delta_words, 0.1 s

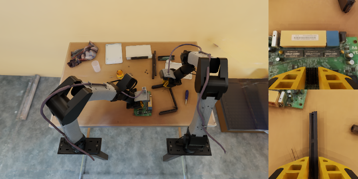R 163 818 461, -63 76 -13, -20 1 98, 11. L 23 827 342, 63 78 -1, -1 -1 -100, 14. Camera 846, -2 89 46, 100 2 0

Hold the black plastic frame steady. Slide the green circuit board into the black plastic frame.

R right 0 close 11 L right 15 up 1 away 2 tipaway 0 close 14
